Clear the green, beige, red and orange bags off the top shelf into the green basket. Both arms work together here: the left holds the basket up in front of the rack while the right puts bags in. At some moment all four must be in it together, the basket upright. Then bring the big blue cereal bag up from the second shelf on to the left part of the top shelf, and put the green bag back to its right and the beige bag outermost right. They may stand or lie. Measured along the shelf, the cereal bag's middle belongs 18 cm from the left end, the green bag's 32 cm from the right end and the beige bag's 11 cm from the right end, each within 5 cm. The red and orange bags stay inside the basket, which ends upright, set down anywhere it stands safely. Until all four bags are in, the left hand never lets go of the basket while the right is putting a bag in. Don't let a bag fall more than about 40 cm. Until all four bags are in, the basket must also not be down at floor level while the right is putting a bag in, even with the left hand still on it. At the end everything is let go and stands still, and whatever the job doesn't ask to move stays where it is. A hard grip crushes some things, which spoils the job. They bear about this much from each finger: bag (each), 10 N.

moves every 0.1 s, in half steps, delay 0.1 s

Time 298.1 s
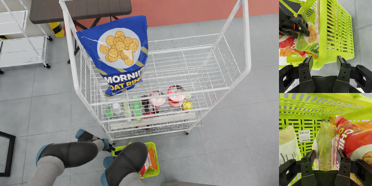C565 R488873277552585508584448513048 L447873297576557467438578491051

L507510498
L507510496
L507508498
L504504499
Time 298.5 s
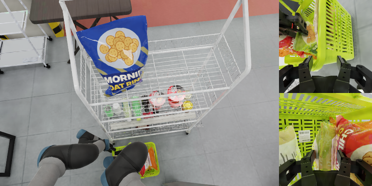C565 R488873277552585508584448513048 L448874296575557467437577490051

L504504499
L504506499
L505506497
L504506499
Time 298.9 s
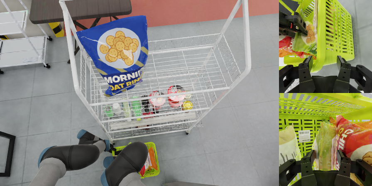C565 R488873277552585508584448513048 L448875296575557467437577490051

L505504497
L505506497
L503504497
L502504499
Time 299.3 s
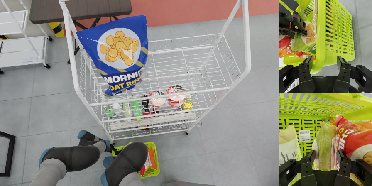C565 R488873277552585508584448513048 L449876296575557467437577490051

L502504499
L503506497
L503506497
L503506497
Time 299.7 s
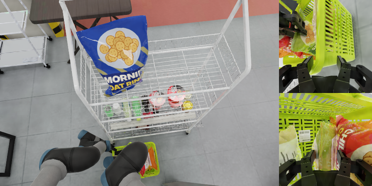C565 R488873277552585508584448513048 L450876296575557467437577490051

L503506497
L503506497
L502504499
hold
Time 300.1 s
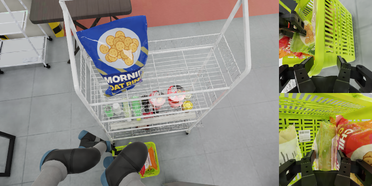C565 R488873277552585508584448513048 L450877295575557467437577490051

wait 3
R502496500
R506494501
R508490502
R505490503
